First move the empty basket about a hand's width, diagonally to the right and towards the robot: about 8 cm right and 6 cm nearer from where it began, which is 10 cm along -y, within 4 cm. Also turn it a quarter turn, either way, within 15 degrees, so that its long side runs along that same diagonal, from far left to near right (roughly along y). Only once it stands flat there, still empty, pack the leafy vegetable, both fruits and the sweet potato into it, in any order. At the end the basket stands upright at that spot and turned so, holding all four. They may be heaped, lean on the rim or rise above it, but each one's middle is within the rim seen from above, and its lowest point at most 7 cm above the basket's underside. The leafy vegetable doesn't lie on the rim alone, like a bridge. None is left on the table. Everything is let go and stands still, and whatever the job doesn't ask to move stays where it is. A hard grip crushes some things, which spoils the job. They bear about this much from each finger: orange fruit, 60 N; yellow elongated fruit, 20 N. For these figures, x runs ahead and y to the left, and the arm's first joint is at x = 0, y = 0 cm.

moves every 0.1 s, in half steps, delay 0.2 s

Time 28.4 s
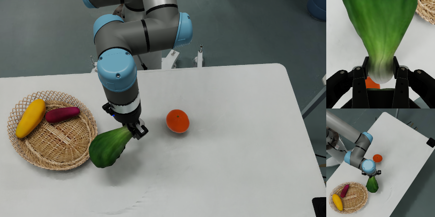C562 R473695335500600501563501422045

R355512527498530499490
R359524525498528499490
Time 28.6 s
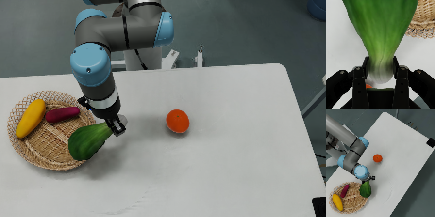C562 R459694338500600501554501416045

R373556524500522500490
R388580521500516500490
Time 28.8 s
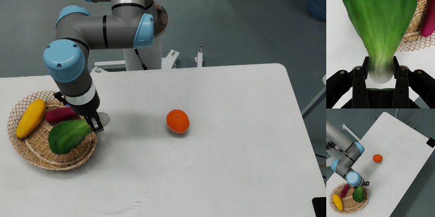C562 R443696341500600500544500410045

R427596515500508500490
R457592508
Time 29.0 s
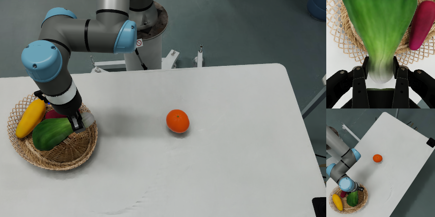C562 R434700342500600500540500408045

R487568503
R493546502
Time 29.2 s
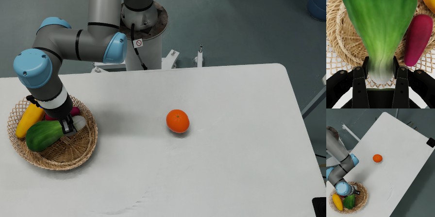C562 R427711343500600500537500407045

R499518502500500500514
R499508502500500500514
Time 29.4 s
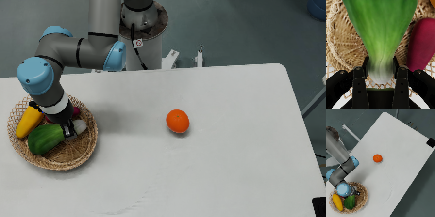C562 R427716344500600500537500407045

R499500502500500500514
hold
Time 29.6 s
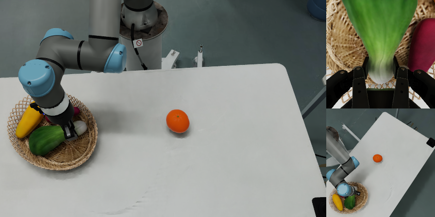C562 R427717344500600500537500407049

hold
hold
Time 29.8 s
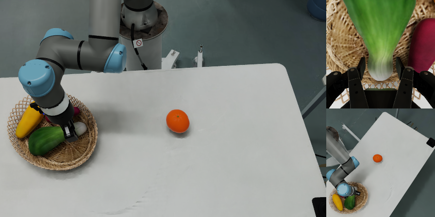C562 R426717344500600500537500407058

hold
R507478501
R512456502
R556426505500510500500
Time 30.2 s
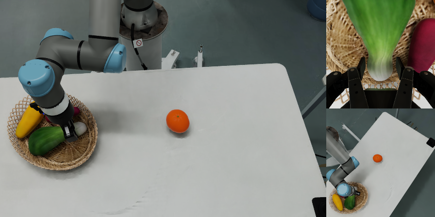C562 R426717344500600500537500407058

R594414506500520500500
R636424510500536500530
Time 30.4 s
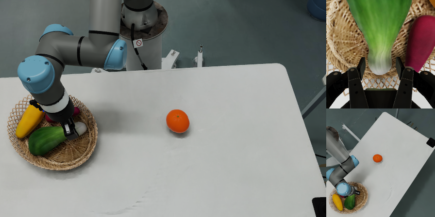C562 R428712344500600500537500407058

R646446513500546500530
R657466515500556500529
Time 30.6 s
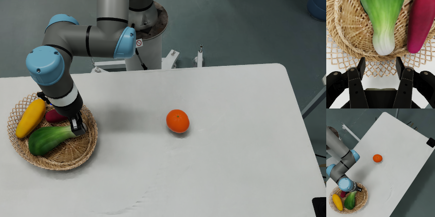C562 R441702345500600500527500404060

R659474516500560500514
R659482516500564500500
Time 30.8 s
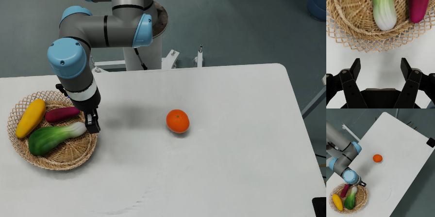C562 R452700346500600500514500401081

R659488516500564500500
R660494515500558500500
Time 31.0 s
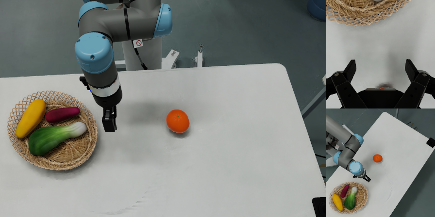C562 R466698348500600500494500400088

R660500515500554500500
R647516514500542500500
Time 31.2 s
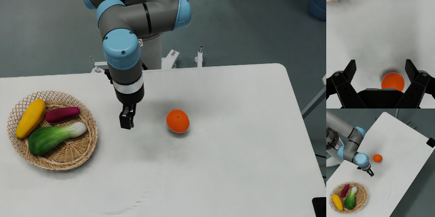C562 R485697349500600500470500405088

R633528513500534500500
R587540508502518501500
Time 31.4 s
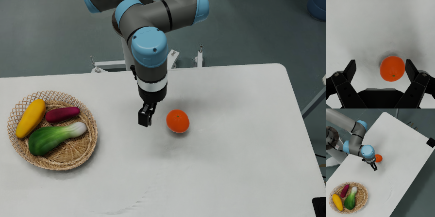C562 R499697351501600500455500410088

R547540506502508501500
R512526502
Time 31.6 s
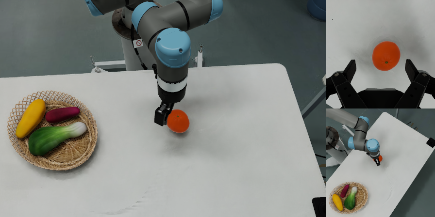C562 R509701352500600500449500414088

R504512501
hold
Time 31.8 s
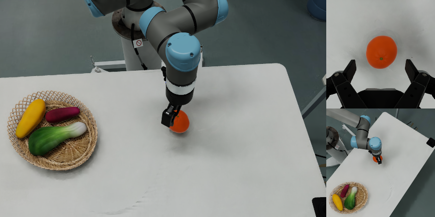C562 R510703352500600501449501414088

hold
hold
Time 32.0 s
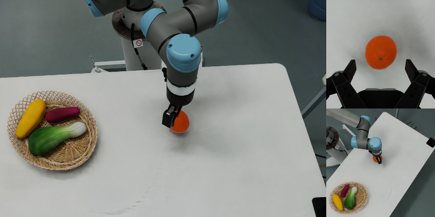C562 R510704352500600501449501414088

hold
R501518498
R501536498
R502560501
R500570503
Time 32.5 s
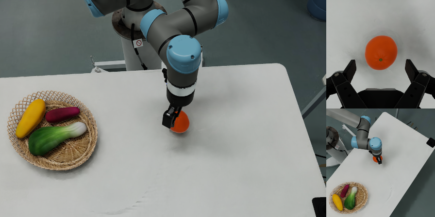C562 R511705352500600501449501414088

R500560503
R500542500
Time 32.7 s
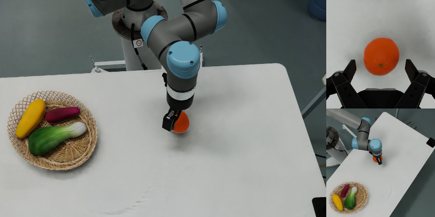C562 R511713352500600500449500414088

R500518500500500500470
R500508500500500500470
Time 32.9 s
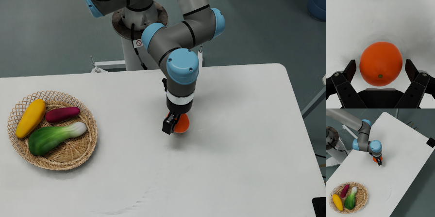C562 R511717352500600501449501414088

R500500500500500500472
R500500500500500500484
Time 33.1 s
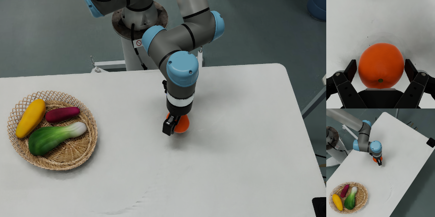C562 R511718352500600501449501414074

R500500500500500500484
R500500500500500500484
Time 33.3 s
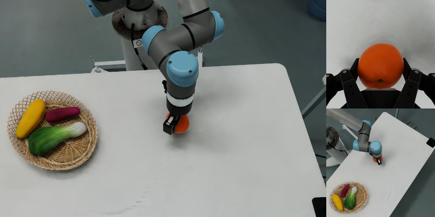C562 R511718352500600501449501414074

R490470497
R480440493
R459424487
R447434482
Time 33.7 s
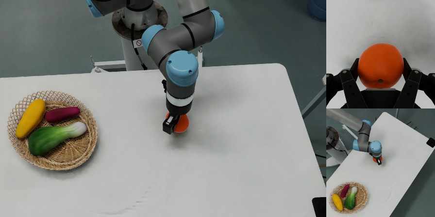C562 R510716352500600501449501414074

R459462487
R485482493
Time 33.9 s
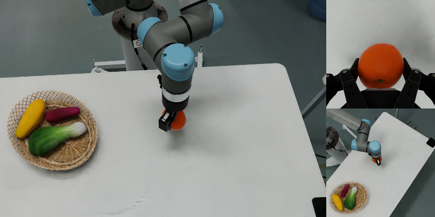C562 R504708350500600501449501414074

hold
hold
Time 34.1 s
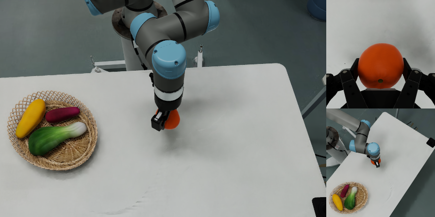C562 R502706349500600501449501414074

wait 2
R482488493
R463478488
R417464475
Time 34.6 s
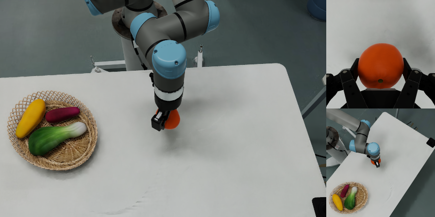C562 R502706349500600501449501414074

R388458466500498500490
R360460458
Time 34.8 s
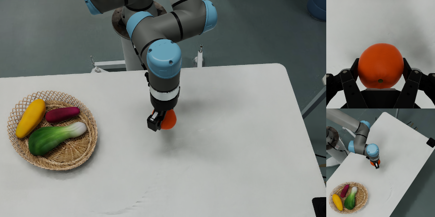C562 R498703348500600501449501414074

R359466457
R353476455500498500490
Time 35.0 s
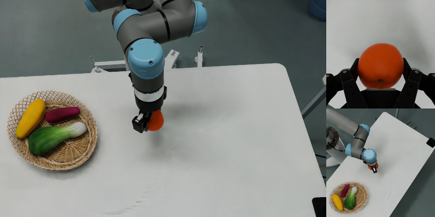C562 R484698344500600500449500414074

R353484455
R351498456
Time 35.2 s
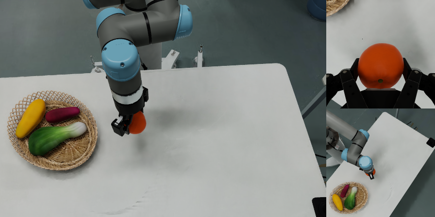C562 R474696340500600500450500414074

R353510457
R362540459
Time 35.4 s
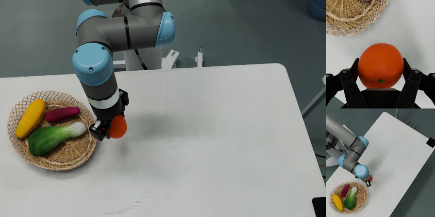C562 R457695335500600500450500413074

R372566460500498500490
R411588472
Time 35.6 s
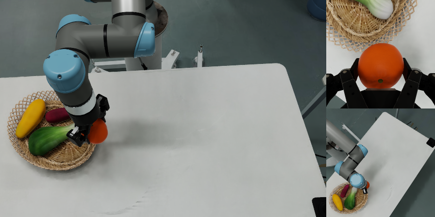C562 R447696332500600500450500413074

R443592484
R480572496
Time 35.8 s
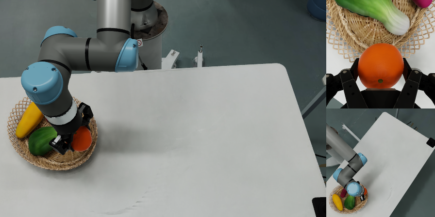C562 R433704328500600500451500413074

R490552499
R499524502501500498514
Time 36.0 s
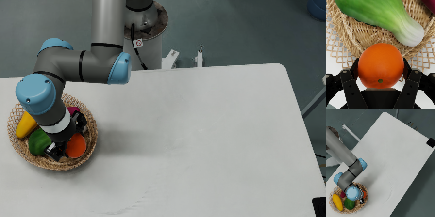C562 R431712327500600500451500413074

R499514502501500498513
R499504502500500500513
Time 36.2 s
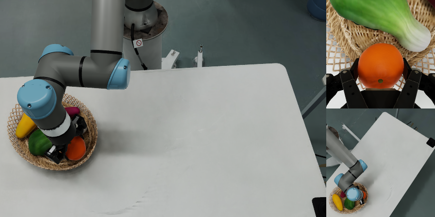C562 R431714327500600500451500413074

hold
hold
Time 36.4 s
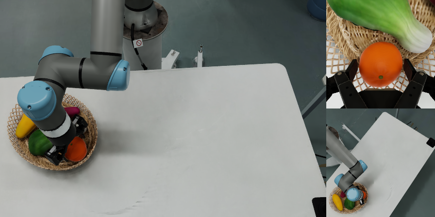C562 R431714327500600500451500413085

hold
hold
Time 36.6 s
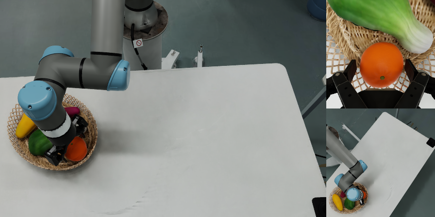C562 R430715327500600500451500413087

hold
R499480502
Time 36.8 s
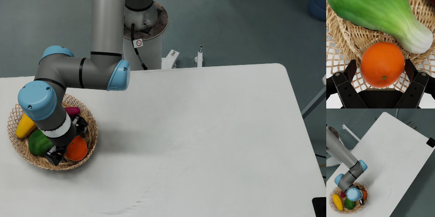C562 R431715327500600500451500413087

R499458502
R505422531
R513402563
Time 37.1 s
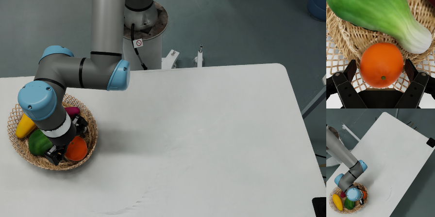C562 R431712328500600500451500413087

R519406608
R522424626
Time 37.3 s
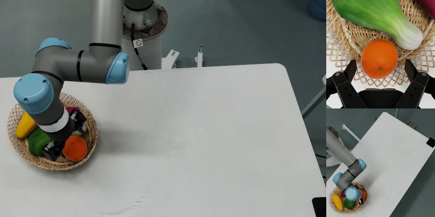C562 R431706331500600500451500413087

R525444641
R527450642
